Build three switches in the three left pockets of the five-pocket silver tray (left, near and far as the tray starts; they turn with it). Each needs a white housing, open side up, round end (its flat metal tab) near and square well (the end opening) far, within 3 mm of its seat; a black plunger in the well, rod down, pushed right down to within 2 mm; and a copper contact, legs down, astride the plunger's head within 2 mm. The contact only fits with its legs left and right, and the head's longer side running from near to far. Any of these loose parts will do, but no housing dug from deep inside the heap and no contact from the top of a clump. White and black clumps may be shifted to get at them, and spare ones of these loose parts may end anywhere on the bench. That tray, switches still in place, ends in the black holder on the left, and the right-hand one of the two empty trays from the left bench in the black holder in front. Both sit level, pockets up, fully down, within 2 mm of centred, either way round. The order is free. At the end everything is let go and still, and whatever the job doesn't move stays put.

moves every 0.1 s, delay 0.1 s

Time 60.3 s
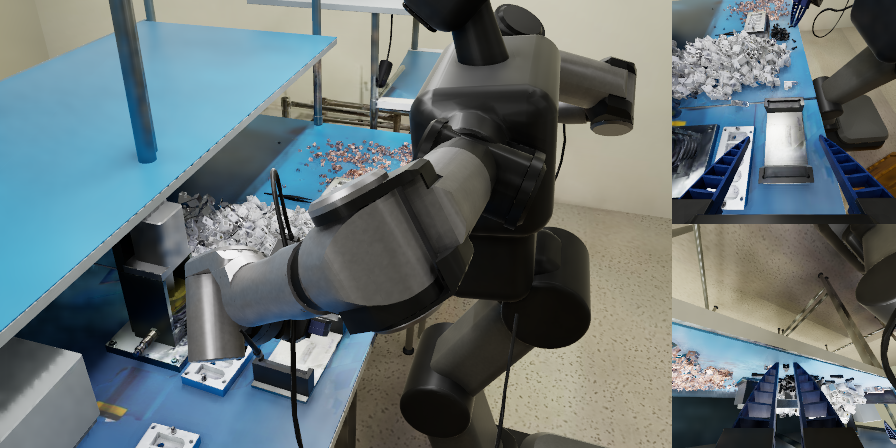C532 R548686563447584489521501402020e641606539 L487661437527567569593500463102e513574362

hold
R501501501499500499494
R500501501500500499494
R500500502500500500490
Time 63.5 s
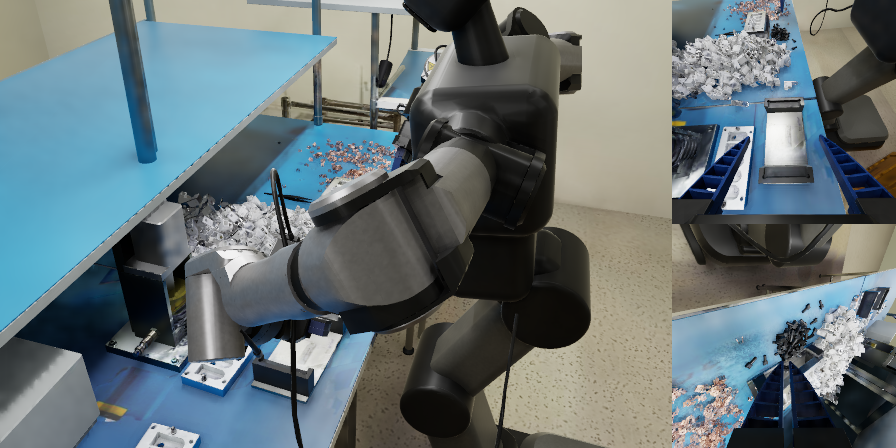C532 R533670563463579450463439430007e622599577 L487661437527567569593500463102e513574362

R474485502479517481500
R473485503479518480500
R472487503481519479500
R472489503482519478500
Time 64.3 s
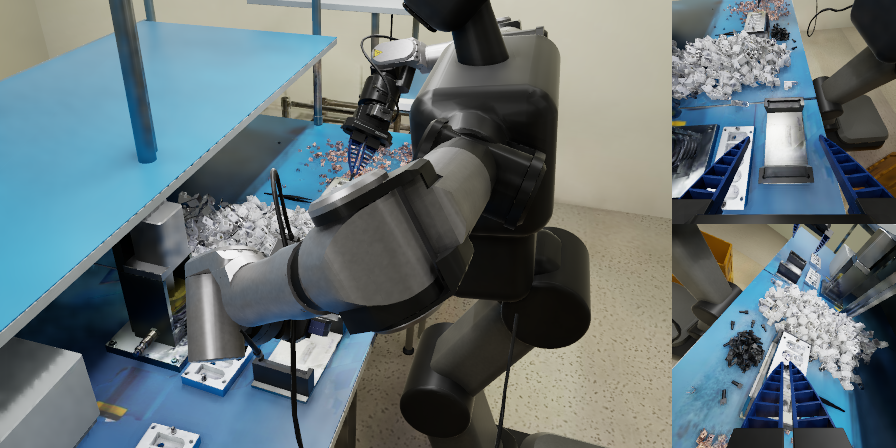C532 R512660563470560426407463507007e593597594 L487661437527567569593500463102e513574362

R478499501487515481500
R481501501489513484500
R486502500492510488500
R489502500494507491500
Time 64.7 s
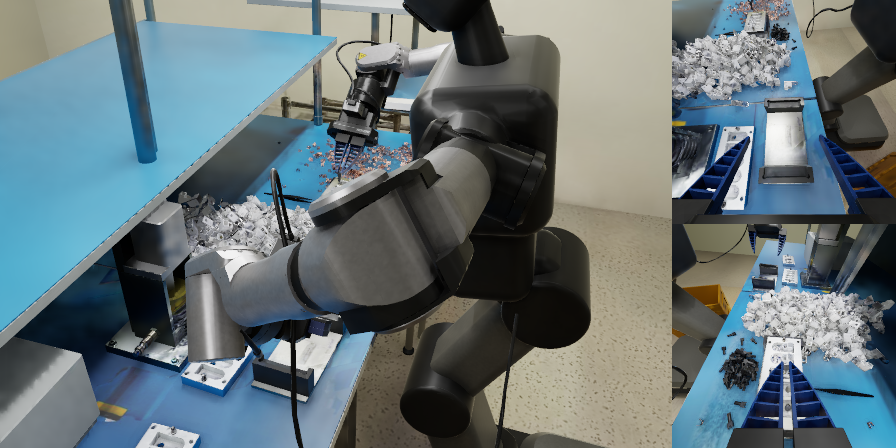C532 R505660564470555422405493532007e583600594 L487661437527567569593500463102e513574362

R493504497497503496500e490498501
R494507494e493497501
R499506497
R499501498
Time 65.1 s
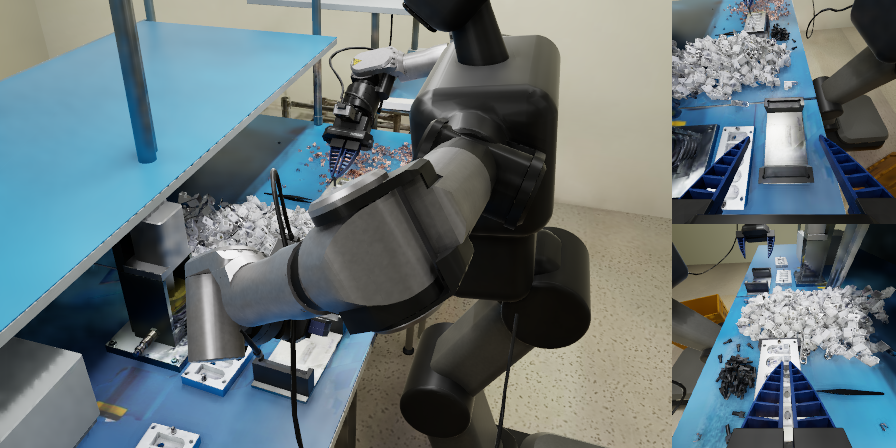C532 R502663562469554421407500536007e580600595 L487661437527567569593500463102e513574362

R498499499
R498499499
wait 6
R498499495
R496499491499499500500
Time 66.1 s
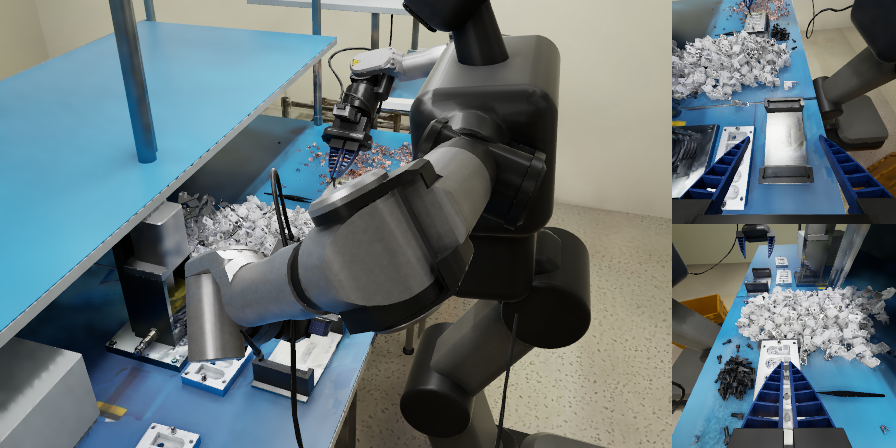C532 R502662562469553421407499536007e580600595 L487661437527567569593500463102e513574362

R495500485
R493501480
R493501480
R494501483
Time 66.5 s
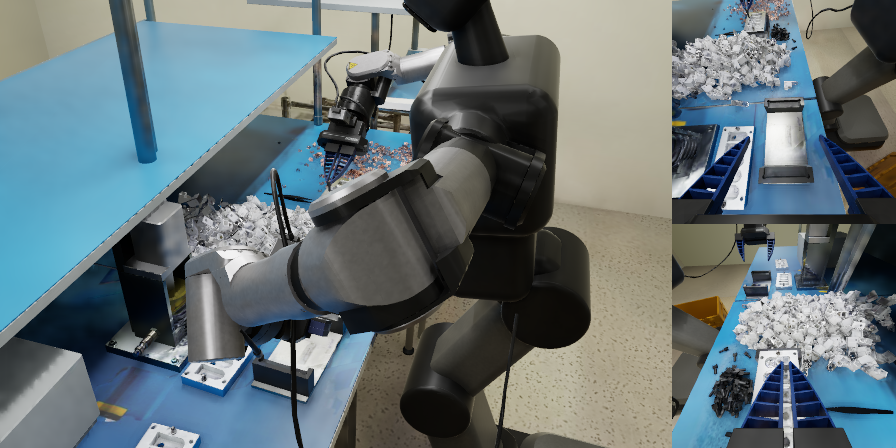C532 R499663555470553421407500536007e579601594 L487661437527567569593500463102e513574362

R496502488
R498503492
R500505497e498498501
R500506499e497498501
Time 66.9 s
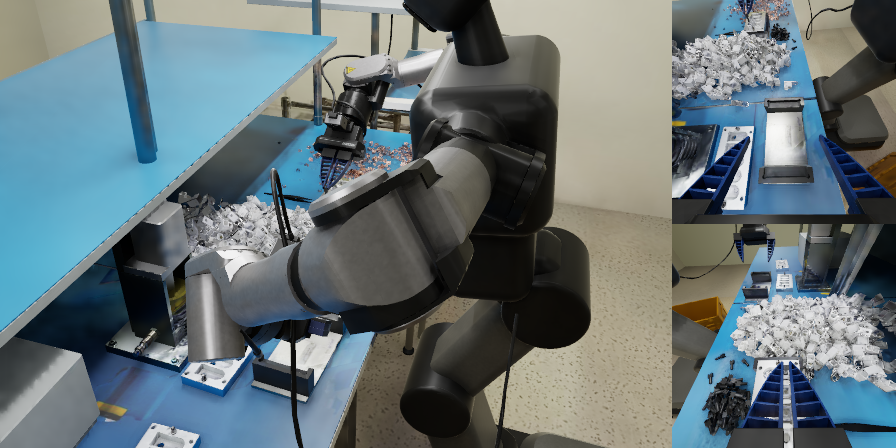C532 R497664551470552420406500535007e579602594 L487661437527567569593500463102e513574362

R501507502
R500507502
R499507501
R500506501
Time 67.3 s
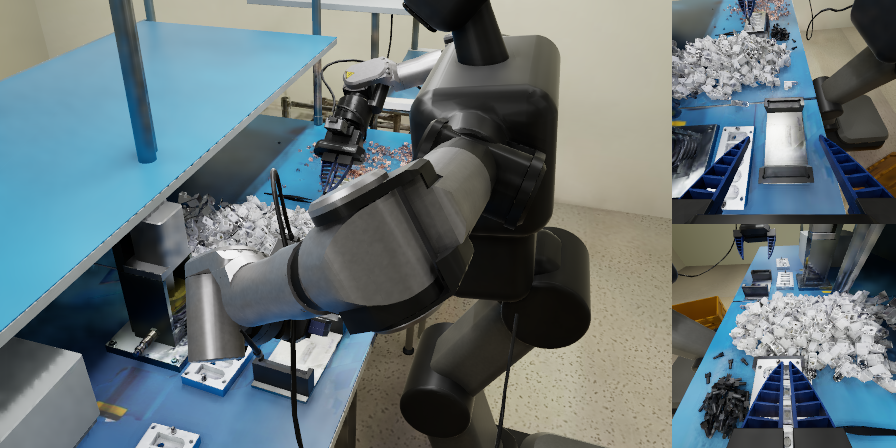C532 R497666550470553420406500535007e578602594 L487661437527567569593500463102e513574362

R500504501
R500504502
R500503502
hold
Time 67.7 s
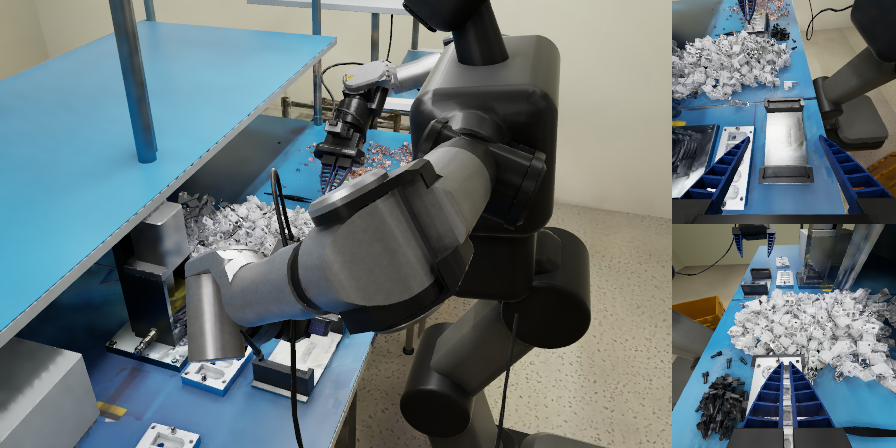C532 R497668550470553420406500535007e577603594 L487661437527567569593500463102e513574362

R500500501501500500514
R500500501501500500507
hold
hold
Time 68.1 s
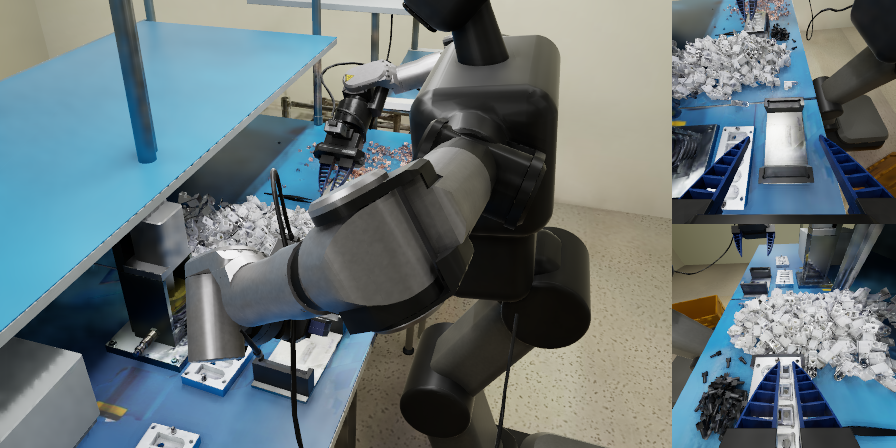C532 R497668551470553421406499535015e577603594 L487661437527567569593500463102e513574362

hold
hold
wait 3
R502500506
R504499511
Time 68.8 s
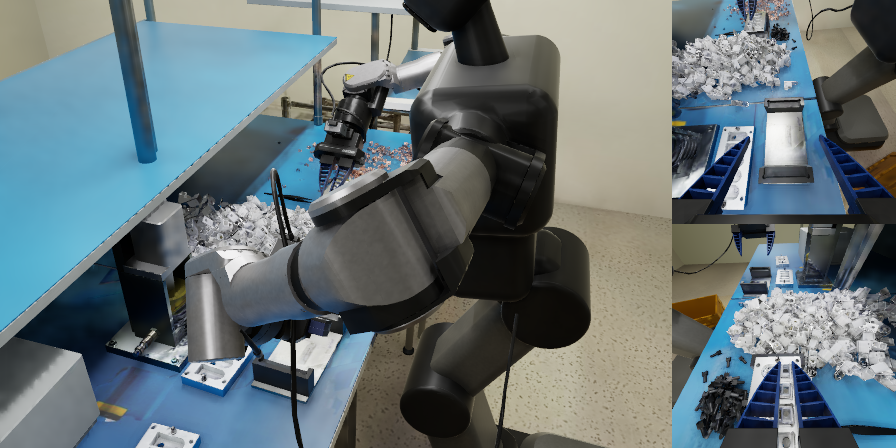C532 R498668551470553421406499535014e577603594 L487661437527567569593500463102e513574362

R505498518
R506499522
R505499518
R502499512
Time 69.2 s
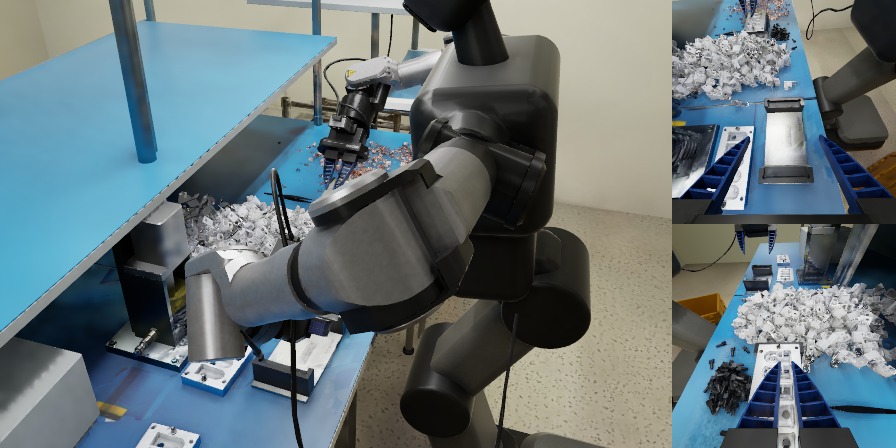C532 R500667558470553421406499535014e578602594 L487661437527567569593500463102e513574362

R501499506
R499499502
hold
hold
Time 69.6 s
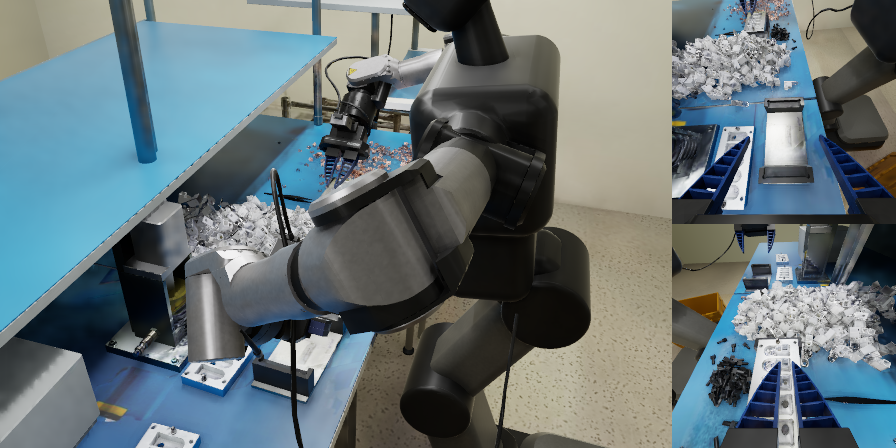C532 R500667560470554421406499535014e578602594 L487661437527567569593500463102e513574362

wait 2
R500496501
R500494502
R501491503
R502488502
R506493495505496494509
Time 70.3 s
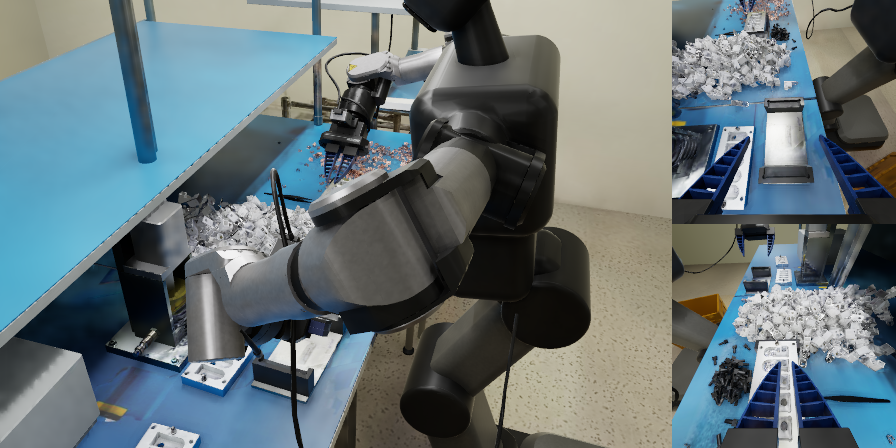C532 R500664561470553421406499535014e577600595 L487661437527567569593500463102e513574362

R511501489509492488509
R515501480515488485506
R518502476519486483500e478475503
R520502472523486484500
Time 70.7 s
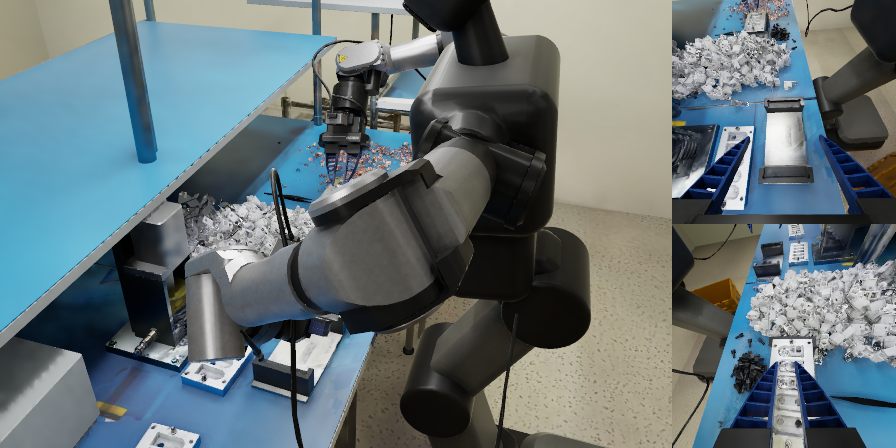C532 R506665556490570429404513526023e573594596 L487661437527567569593500463102e513574362

R523505472526487485500
R524506469526489489500
R523508468526490492500
R524511468526490496500
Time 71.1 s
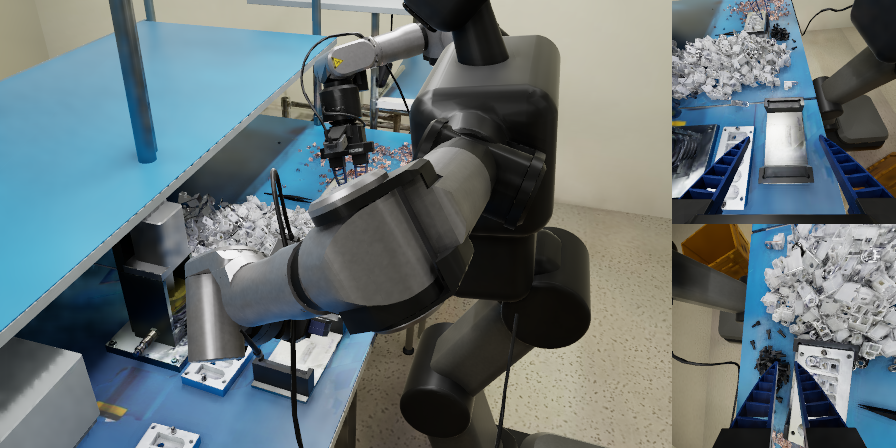C532 R515668545515591461406525522023e561589595 L487661437527567569593500463102e513574362

R522514469526491500500e453501483
R520518471523491505500e453502479
R516520476521489508500
R513519479515489508500
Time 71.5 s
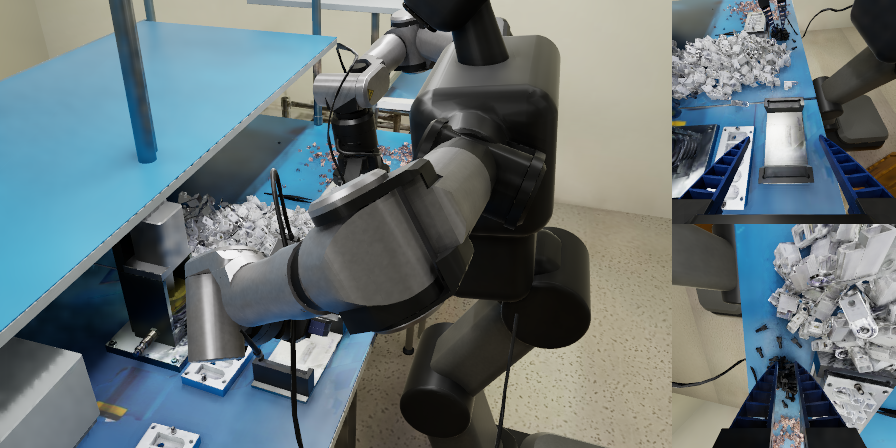C532 R522675535514599499403514522023e544591588 L487661437527567569593500463102e513574362

R509518481510490507500
R505513489507492505500
R504509492505493504500e479494482
R502504496502497503500e488494490
